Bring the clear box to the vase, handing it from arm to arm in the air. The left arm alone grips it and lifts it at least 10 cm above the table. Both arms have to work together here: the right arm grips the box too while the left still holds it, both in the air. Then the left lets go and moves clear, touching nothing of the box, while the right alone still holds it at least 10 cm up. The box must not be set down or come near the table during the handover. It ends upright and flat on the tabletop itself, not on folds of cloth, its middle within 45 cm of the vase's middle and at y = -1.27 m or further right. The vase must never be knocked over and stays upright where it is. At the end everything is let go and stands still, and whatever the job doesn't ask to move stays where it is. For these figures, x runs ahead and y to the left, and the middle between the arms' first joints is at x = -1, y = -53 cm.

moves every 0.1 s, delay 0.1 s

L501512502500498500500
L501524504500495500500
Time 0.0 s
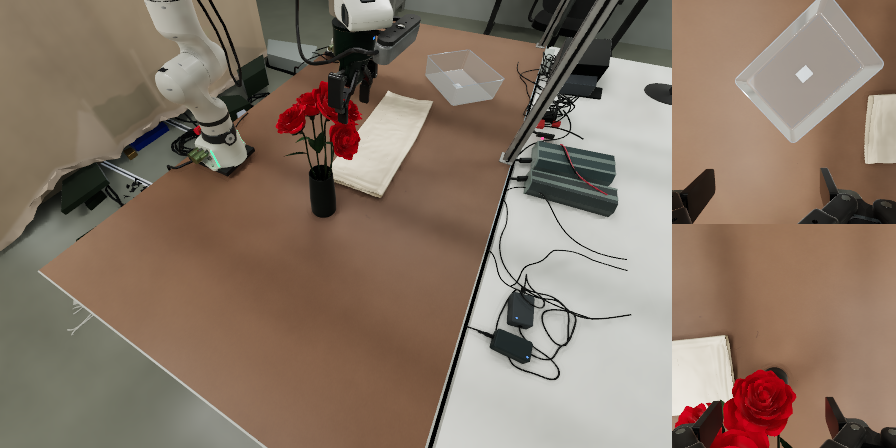C554 R507588390502600496446498416088e410525462 L640582643495600499455497411088e537526701

L502544507499489500500
L502558510499484499500
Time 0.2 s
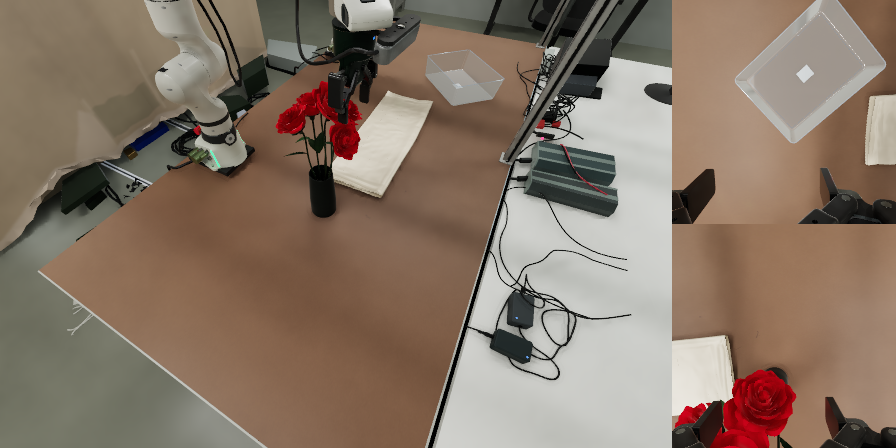C554 R507588390502600496446498416088e410525462 L641585643495600499456497410088e537526701

L501571513498479499494
L499578515498476499494
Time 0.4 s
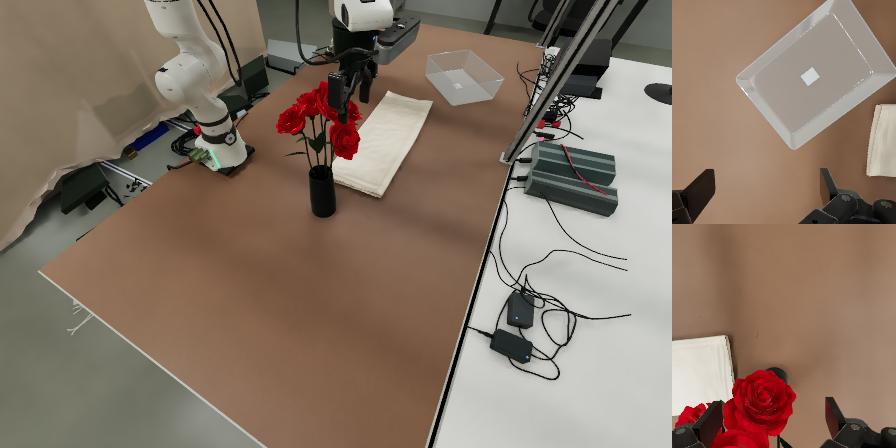C554 R507588390502600496446498416088e410525462 L643597645495600499466497406088e537526701

L496580516497474498490
L495580515497474498495
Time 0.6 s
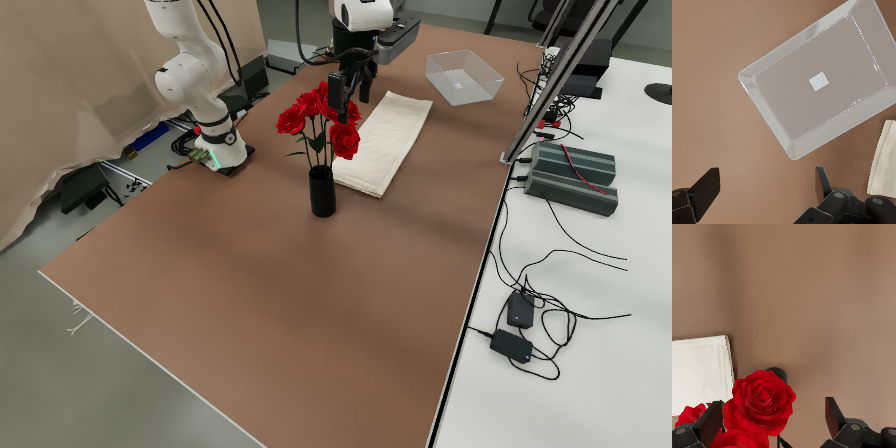C554 R507588390502600496446498416088e410525462 L644606646496600498475497403082e537526701

L494580514496473498492
L494579512496473498500
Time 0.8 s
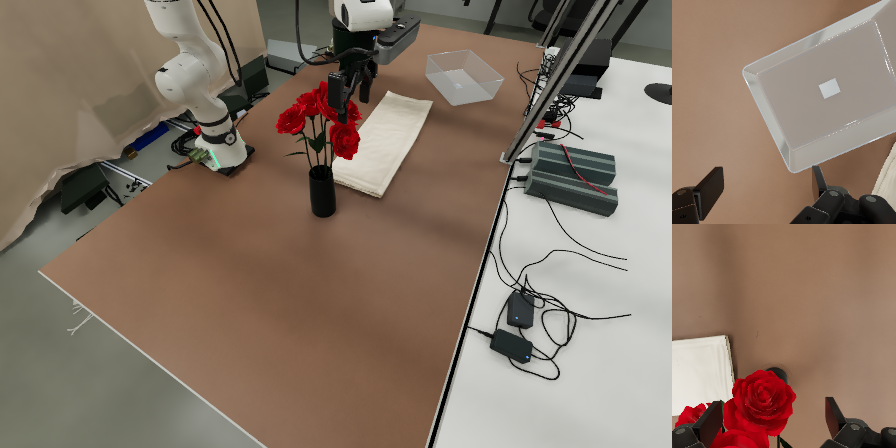C554 R507588390502600496446498416088e410525462 L644622649497600497490497401077e538526701

L496578509496473498492
L498577506497474498500
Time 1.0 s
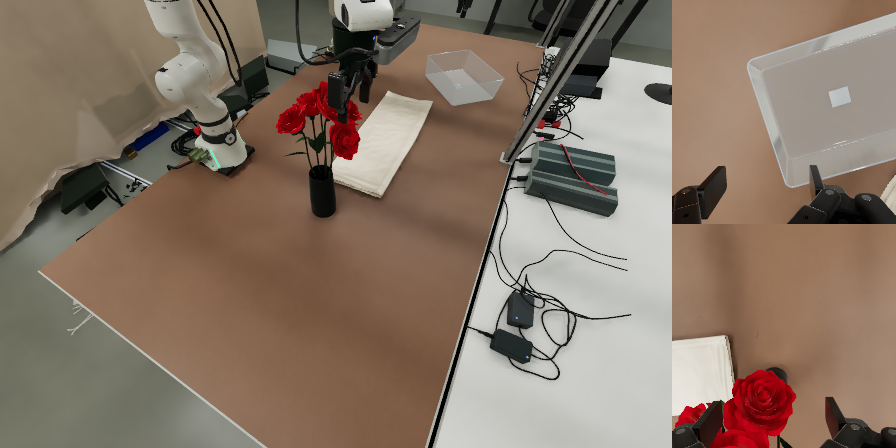C554 R507588390502600496446498416088e410525462 L644631651498600496500496400073e538526701

L499568503497478498492
L499559500498481498500
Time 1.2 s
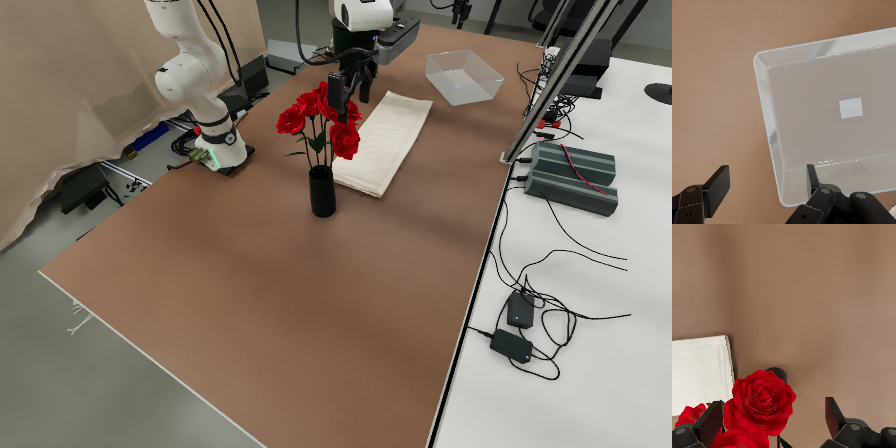C554 R507588390502600496446498416088e410525462 L644645652500600495515495401068e542527700

L500544499498487499492
L500532498498492499500
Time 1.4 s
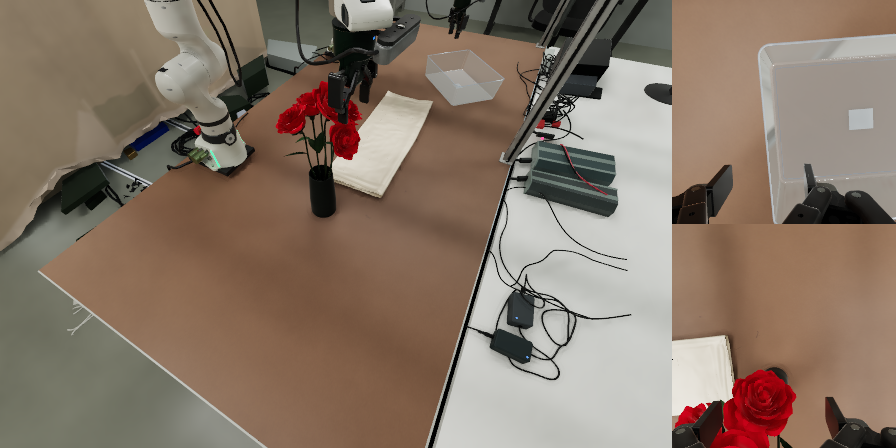C554 R507588390502600496446498416088e410525462 L644652652501600495520495402064e544528698

L500516497498495499500
L500506497498497499500
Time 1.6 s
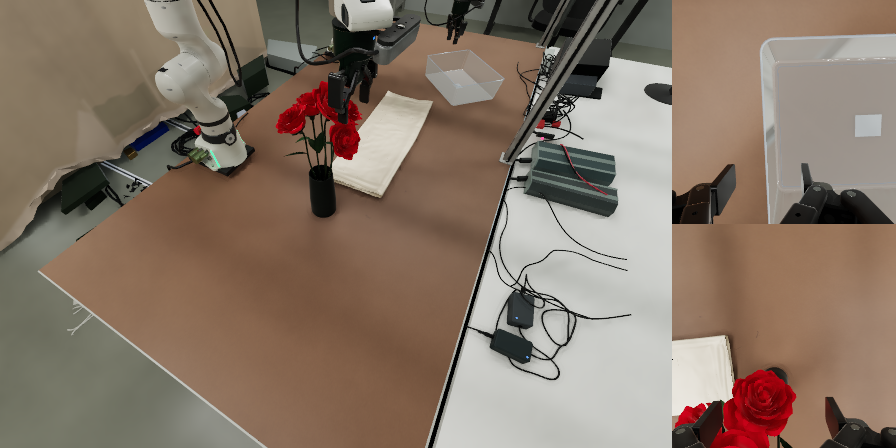C554 R507588390502600496446498416088e410525462 L644657652501600495523495403060e547529697

L500500497498497499500
L499498497
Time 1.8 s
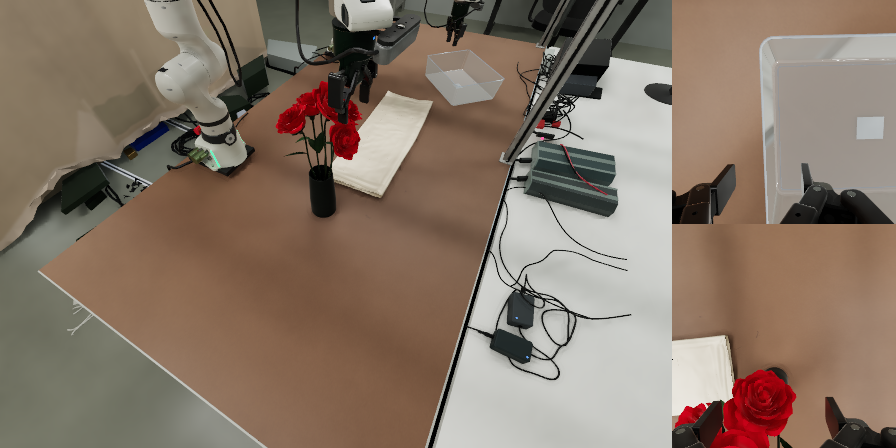C554 R507588390502600496446498416088e410525462 L644658652501600494524494403060e548530697

L499498497
L499498498
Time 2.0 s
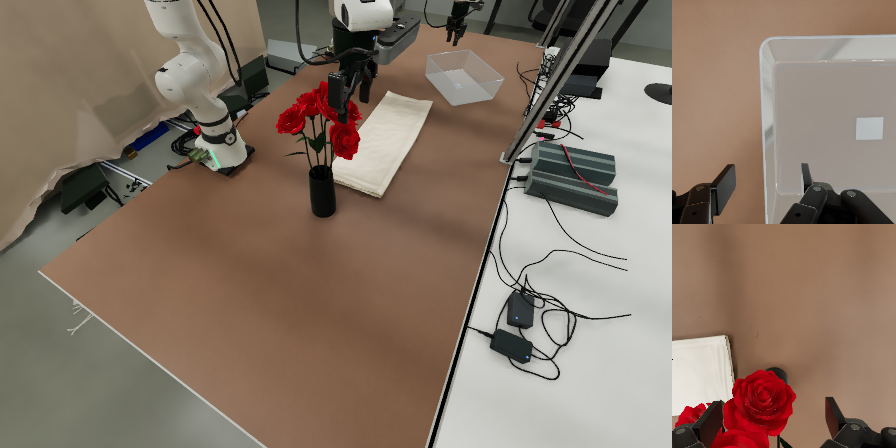C554 R507588390502600496446498416088e410525462 L644658652501600494525494403060e548530697

L498498498
L498498499
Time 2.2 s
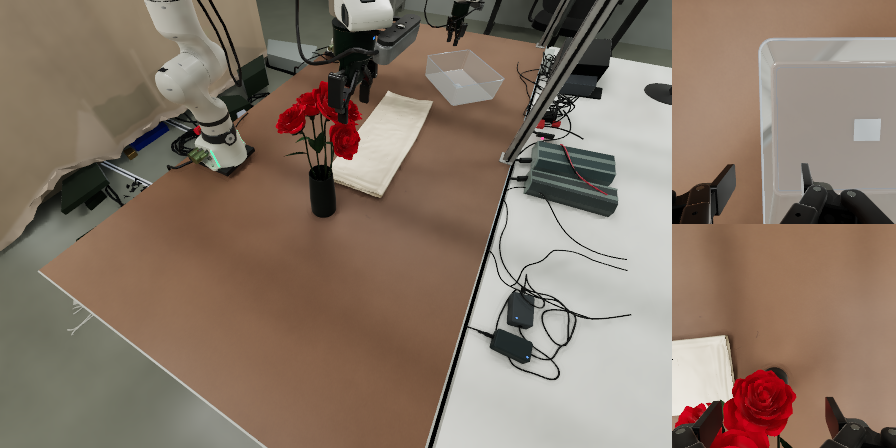C554 R507588390502600496446498416088e410525462 L644658652501600493526493404060e548530697

L497498500
L497498500
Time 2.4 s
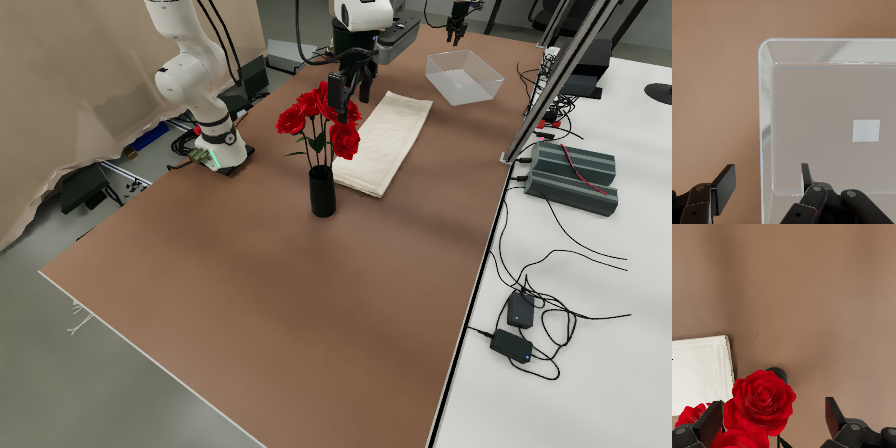C554 R507588390502600496446498416088e410525462 L644658652502600493526493404060e548530697

L498498500
L498498500
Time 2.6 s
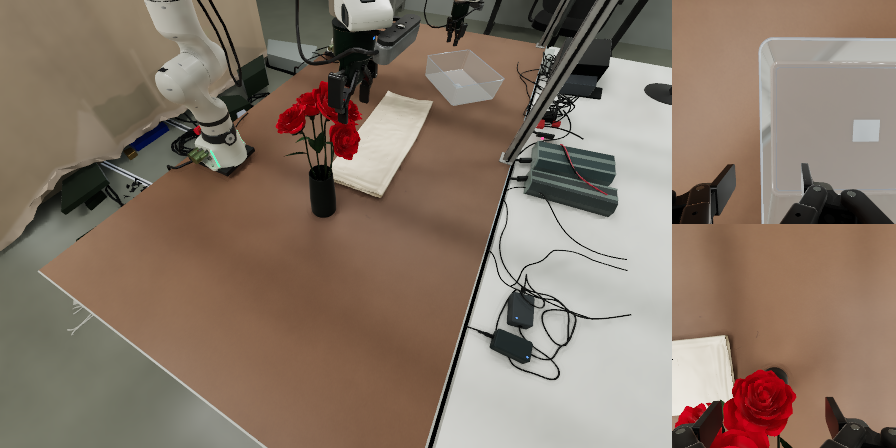C554 R507588390502600496446498416088e410525462 L644658652502600493526493404060e547530697

L499498500
hold
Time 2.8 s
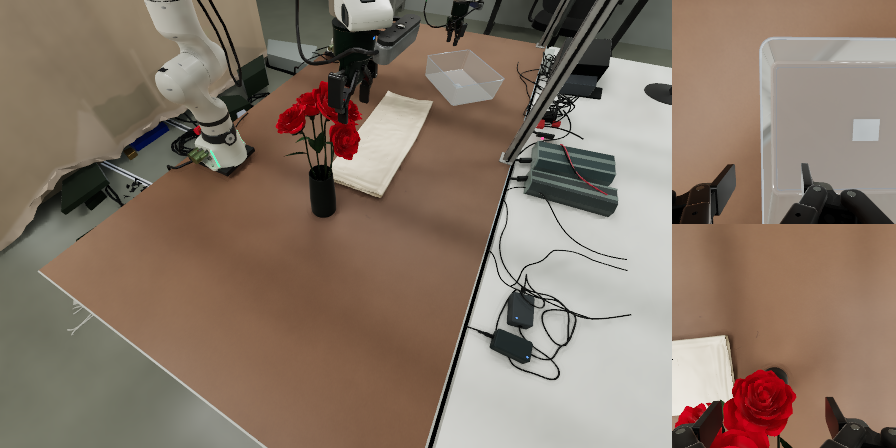C554 R507588390502600496446498416088e410525462 L644658652502600493526493404060e547529697

hold
hold
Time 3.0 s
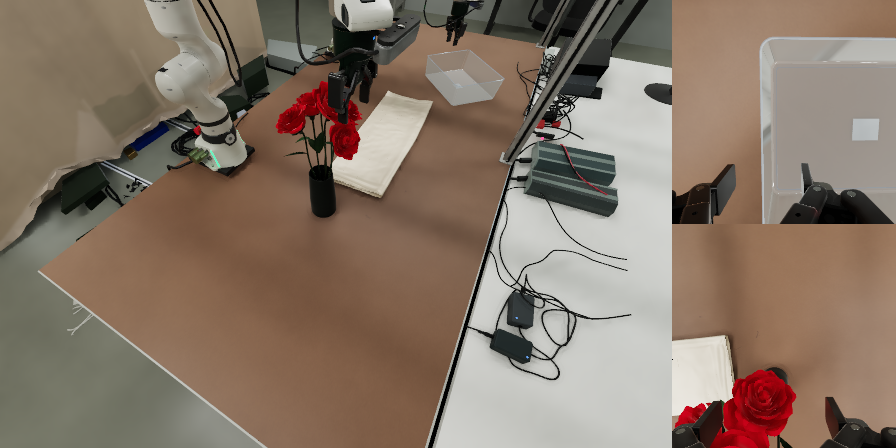C554 R507588390502600496446498416088e410525462 L644658652502600493526493404060e547529697

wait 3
L501512502
L502523505
L503534506500501500488
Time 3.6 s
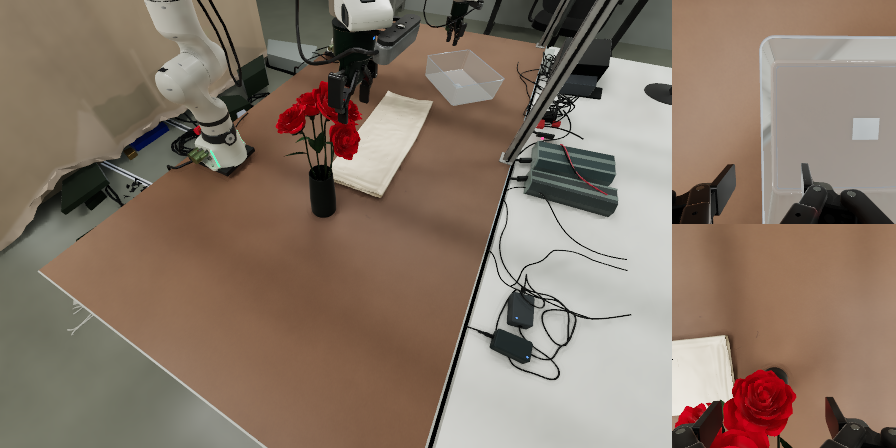C554 R507588390502600496446498416088e410525462 L643659652502600493526492404060e547529697

L505543506500501500488
L506543504501501500479
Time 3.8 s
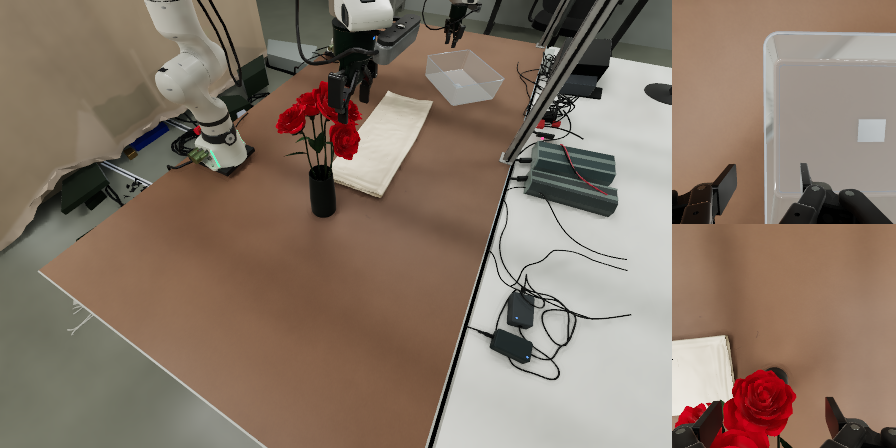C554 R507588390502600496446498416088e410525462 L643663653502600493527492404048e549530696

L507541502500502500490
L507534500500502500483
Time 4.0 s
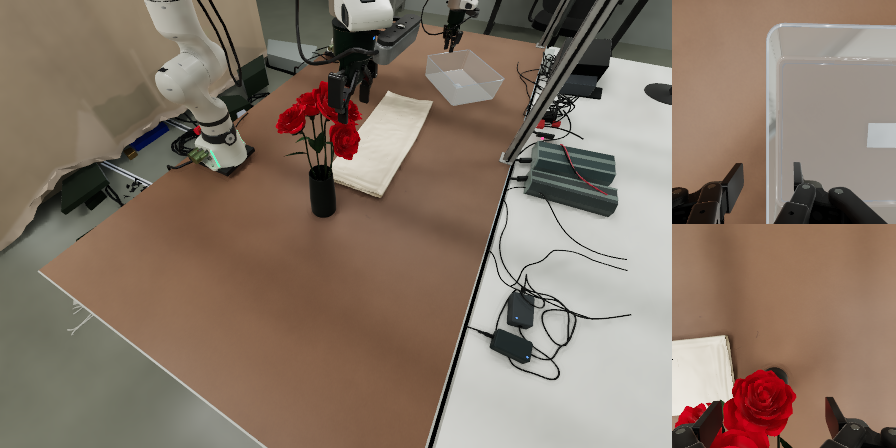C554 R507588390502600496446498416088e410525462 L643669654502600493527493404037e552532695

L507529499500502500493
L506523499500503500489
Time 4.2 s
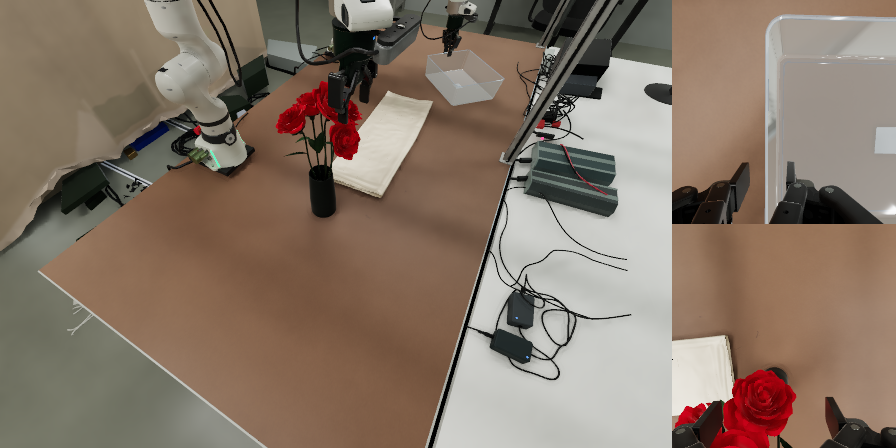C554 R507588390502600496446498416088e410525462 L643673654502600493528493404030e554533694

L506520498
L506517498500503500492
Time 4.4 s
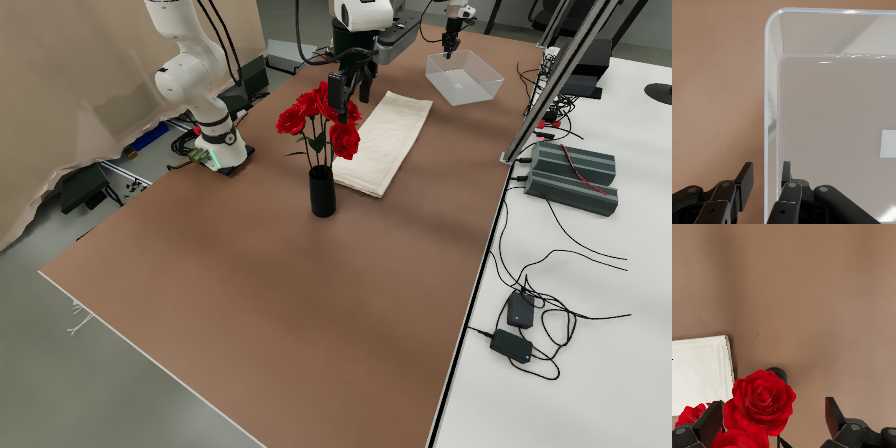C554 R507588390502600496446498416088e410525462 L643675654502600493528493404028e556534693

L505516497
L505513497500503501487
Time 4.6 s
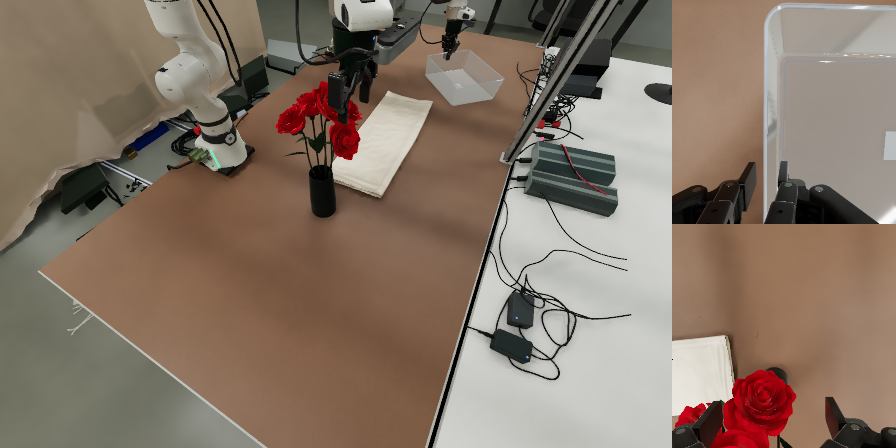C554 R507588390502600496446498416088e410525462 L643677654503600494528493404022e557535693

L505511497500503501490
L506508497500503500479
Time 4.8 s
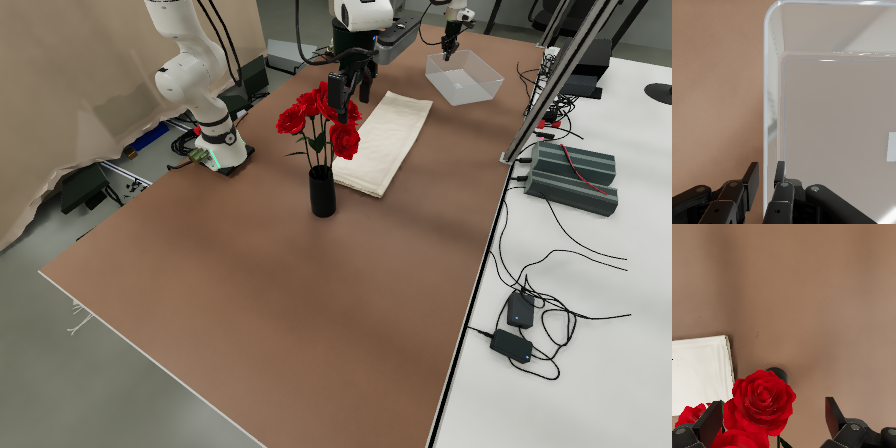C554 R507588390502600496446498416088e410525462 L643678654502600494528493404012e557535692

L507507496499503500488
L507507496499503500490
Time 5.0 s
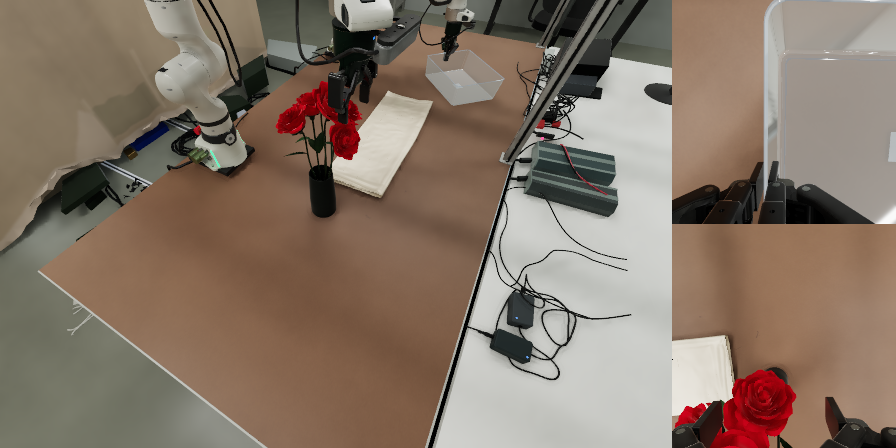C554 R507588390502600496446498416088e410525462 L643678654502600494528493404007e557535692

L506508497
L506508497
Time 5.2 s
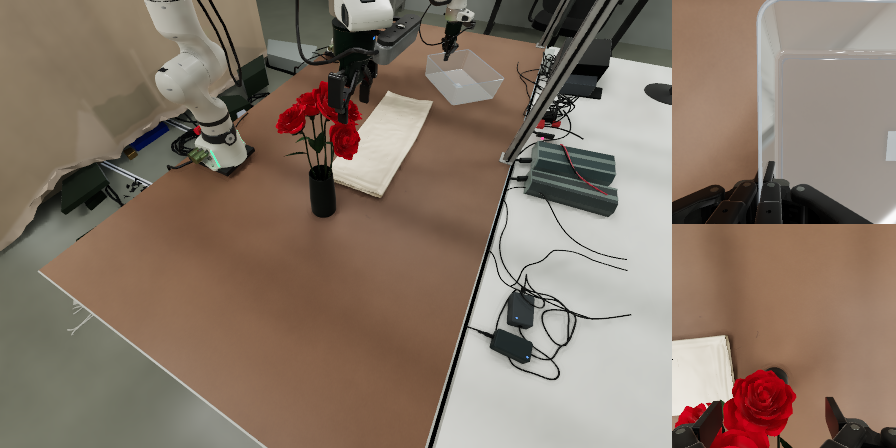C554 R507588390502600496446498416088e410525462 L643678654502600493527493404003e557535692

L505508498
L505508498
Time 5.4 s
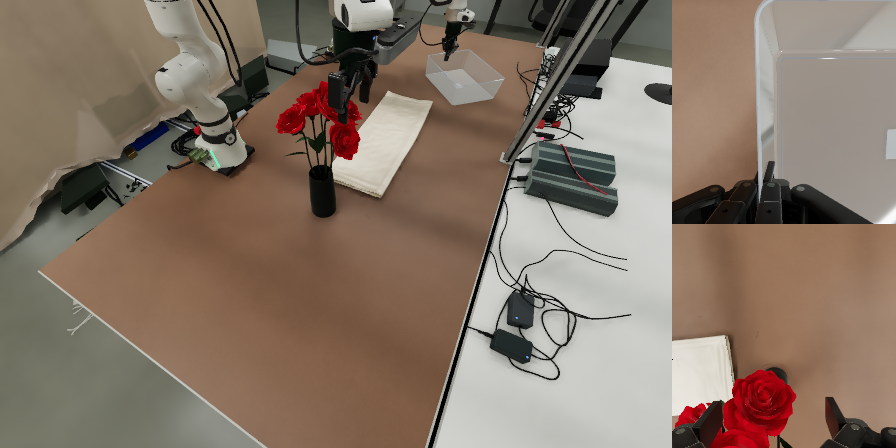C554 R507588390502600496446498416088e410525462 L643678654502600493526493404003e558535692

L504508498
L504508498
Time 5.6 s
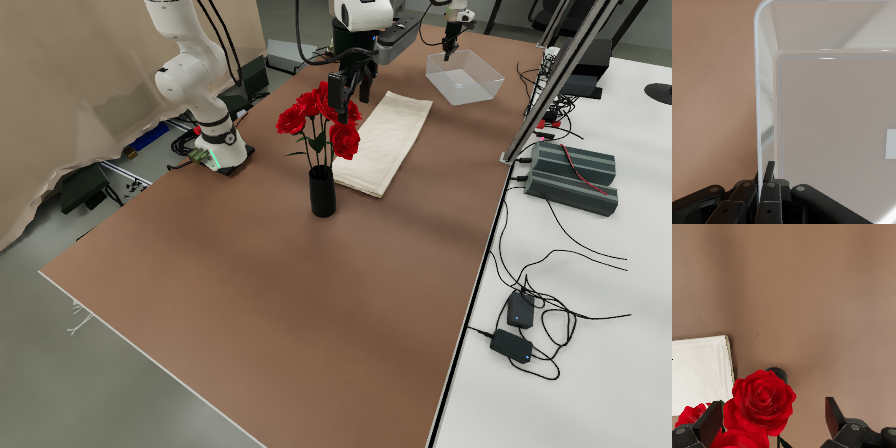C554 R507588390502600496446498416088e410525462 L644678654502600493525493404003e558535692

L504508498
L504508498
L504508498
R503487500 L504498498
R506474500 L504488498
R511453504 L504470498
R516437509 L503453497
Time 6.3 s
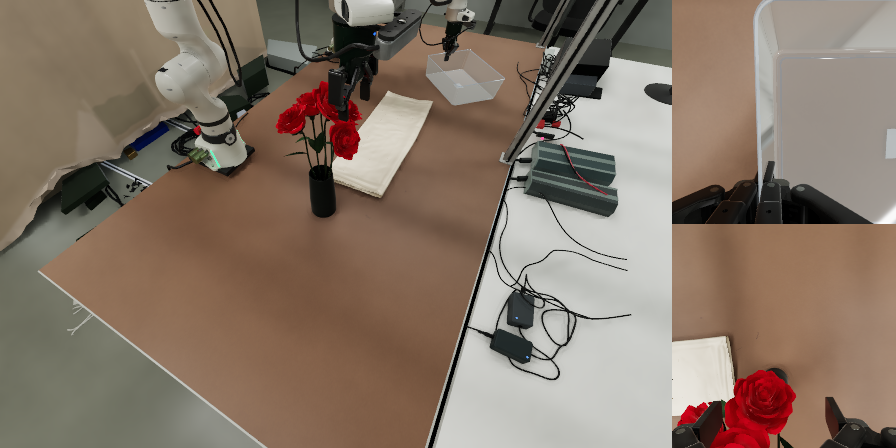C554 R507585390502600496446498416088e411525462 L644678654502600493525493404003e558535692

R523435531500491501500 L496432488500506500496
R528441551500482501500 L489417480500511500496
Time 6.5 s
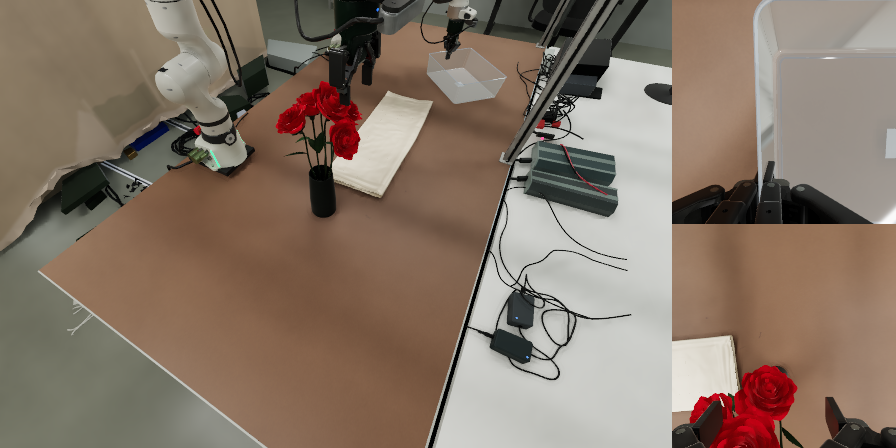C554 R509574393503600495448497415088e412526462 L645672652502600493525493403003e555534693

R529461571500472502500 L479419468500520500496
R527478581500465502500 L472427459501526499496
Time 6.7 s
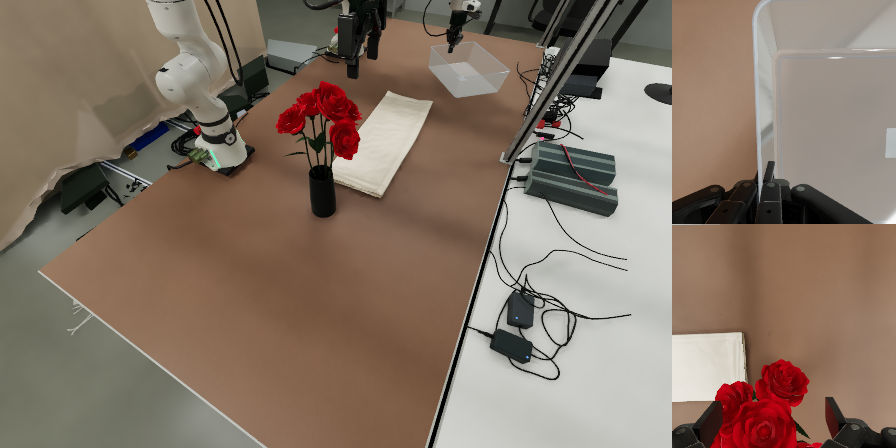C554 R513568400503600495455497411088e413526462 L644664649501600492520492402003e551532695

R521494584500461503500 L466443453501529499496
R513502585499460503500 L464456449502531499496
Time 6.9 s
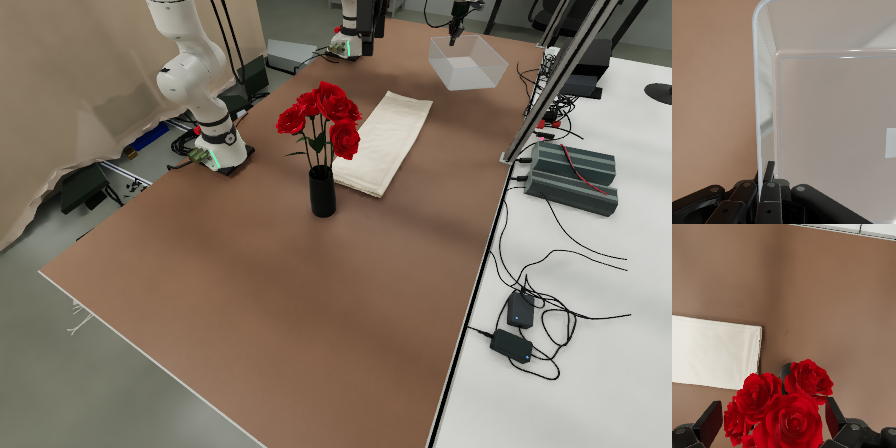C554 R520564417504600497477498403088e414526465 L639652640500600491504491400003e544529696

R506508585498459503500 L465467447502532500496
R500512585498459502500 L466472446502532500496
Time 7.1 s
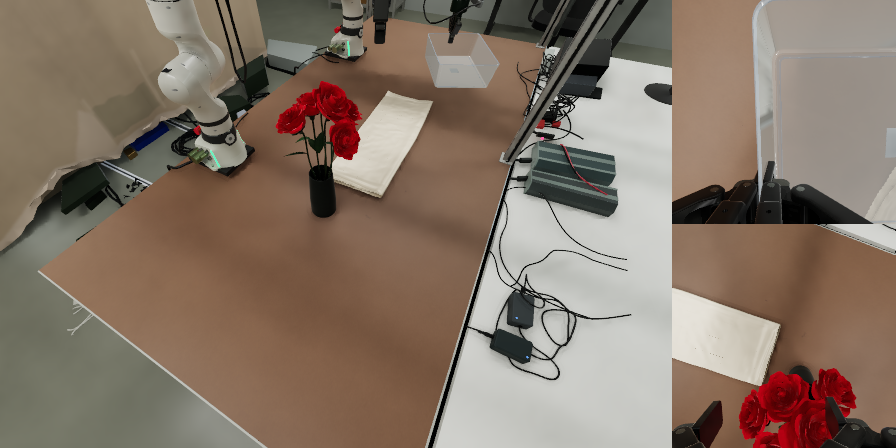C554 R523565431503600498497498400088e414525468 L633648631499600491488491401003e542528696

R497516585497459501500 L468477446502531499496
R495519583497459500500 L469480445502531499496
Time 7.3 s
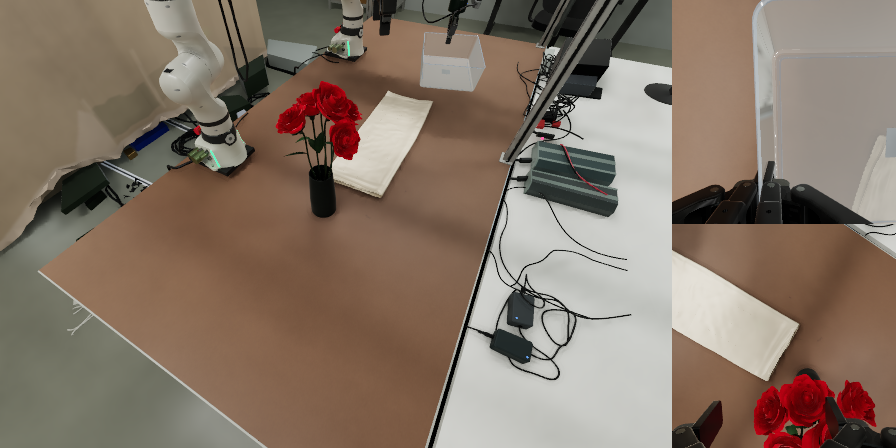C554 R524567442502600498512498401088e412525470 L628646624498600491476491403003e541528695

R492523582497459499500 L470484444502531499496
R489526581497459499500 L471488443502532499496
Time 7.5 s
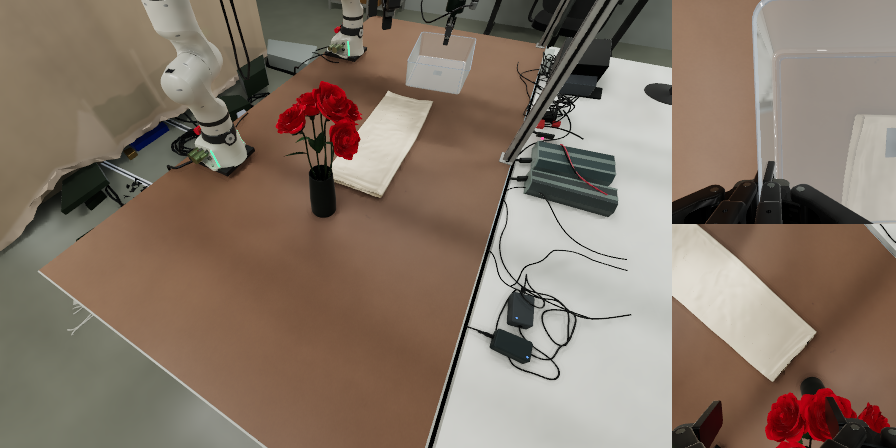C554 R524570459502600498537498407088e409524474 L621643612497600491458491410003e540528693

R486530578497459498494 L473492442502532499496
R483533577497459498494 L474495441502532499496
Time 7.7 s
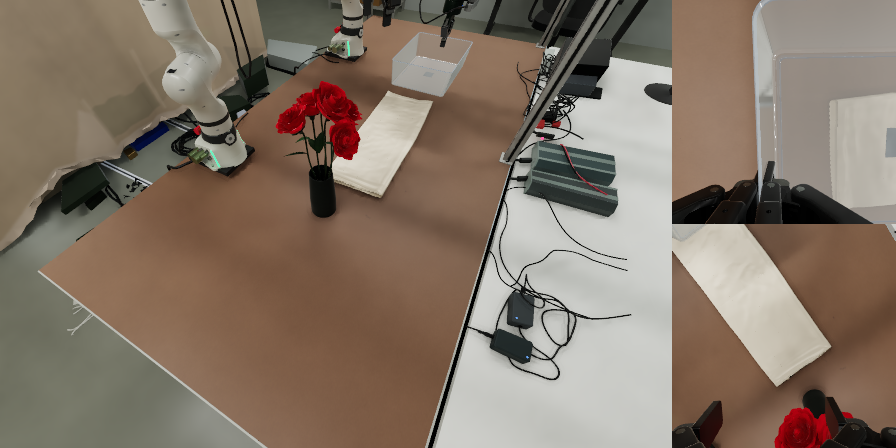C554 R524574473503600499556497417087e406523476 L615642603496600492443491418003e540529690

R479536574497459498492 L474496440503531499496
R477538573497459498500 L475497439503531499496
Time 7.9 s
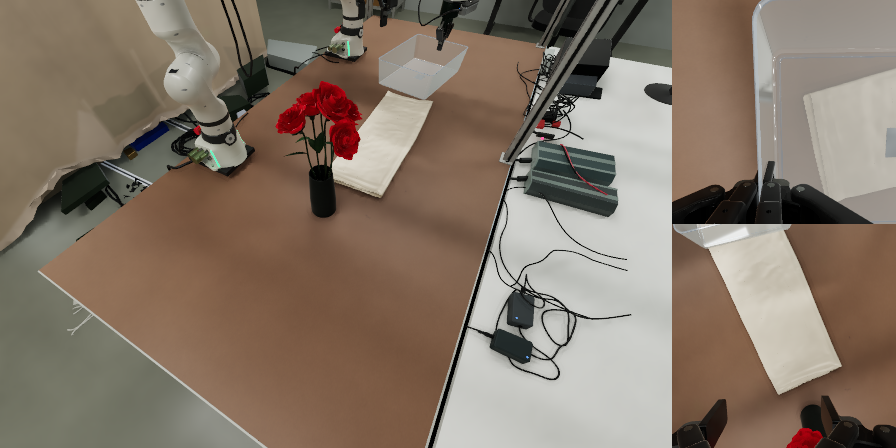C554 R522580486503600499572497430081e403522478 L610642594495600492431491428003e541530687

R475540572498459497494 L475496439503531500496
R475541571498458497500 L476496438502531500496
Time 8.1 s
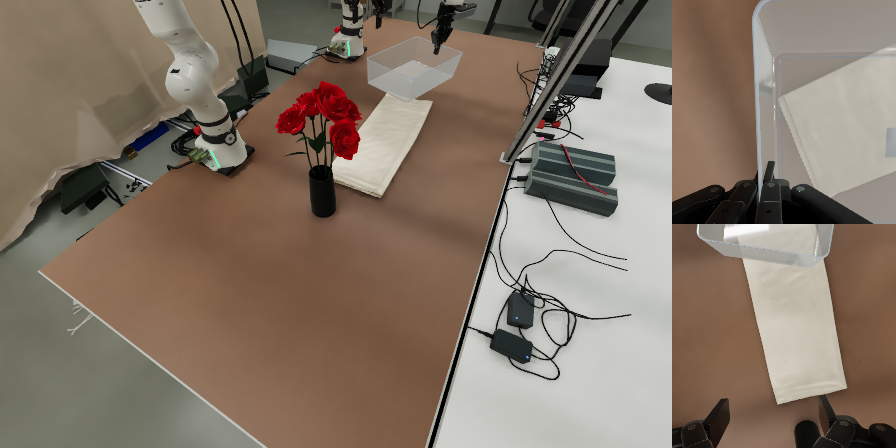C554 R520584495503600498582496442078e401522479 L605642587494600493423491437003e543531684

R474543570499458497493 L477496438502531499496
R475544569499459497500 L477496437502531499496
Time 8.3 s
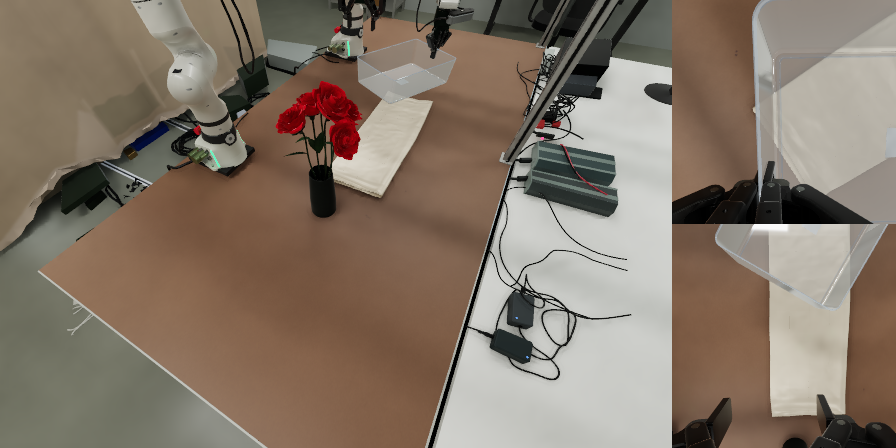C554 R516592510505600498594495466074e398522481 L599642575493600494412491453003e545534678

R477547565500461497493 L478497439502529499496
R479550562500463498500 L479497440503527499496
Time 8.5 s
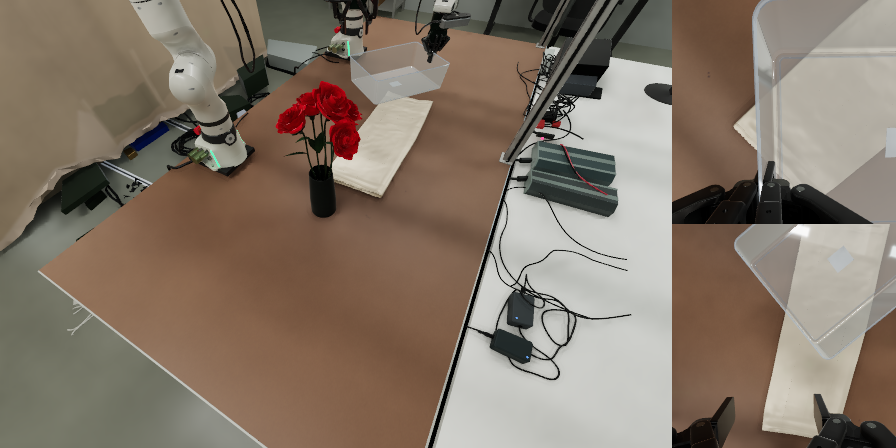C554 R512600522506600499599494486070e397522482 L593642566493600495406492468003e547538674

R483549548501472498494 L483497446503521499496
R488548538501480499500 L487496451502516500496
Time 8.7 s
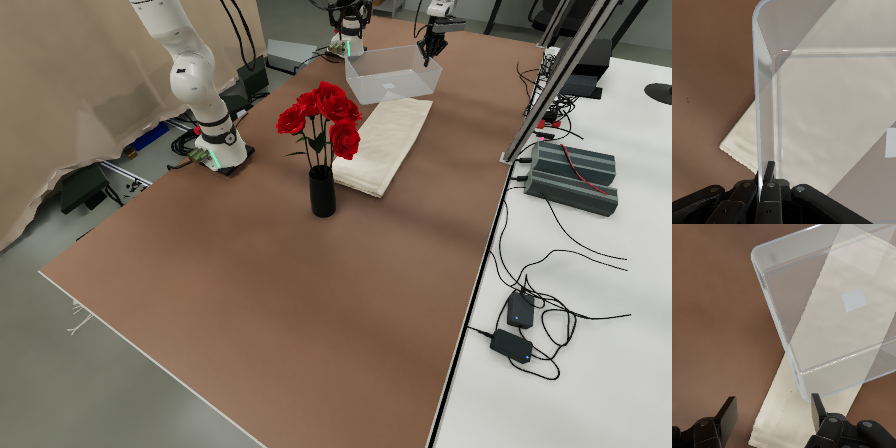C554 R510605529506600499600494499067e397522483 L589642560493600496403492477003e548540670

R495540522501489499493 L493496462502510500496
R499533512501494499500 L498496471502505499496
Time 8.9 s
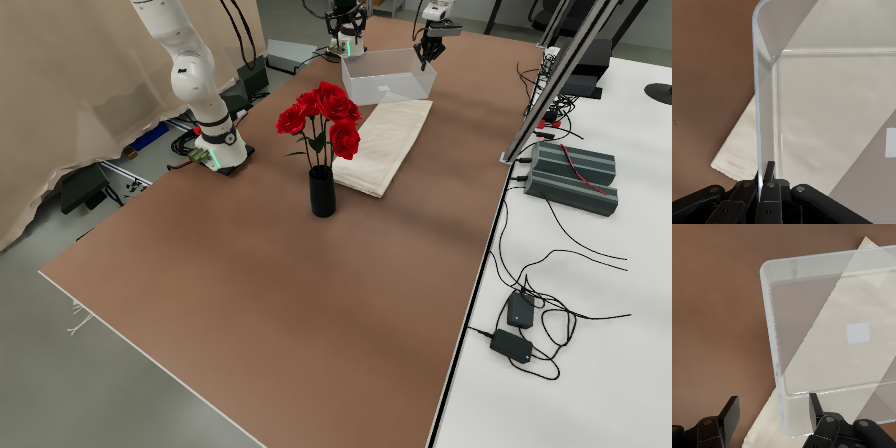C554 R507613535506600500599494508063e398522484 L585642552492600497402492485003e549544665

R502519504501496499500 L504496484502502499496
R503509501501497499500 L507495493
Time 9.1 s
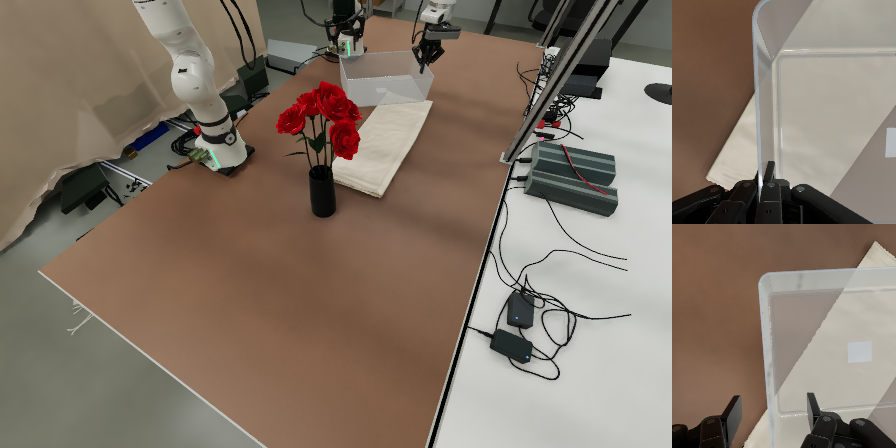C554 R507619537506600500599494510060e400522484 L583643547492600497401492488003e550547662

R503501500 L509494499
R503499500 L510493502
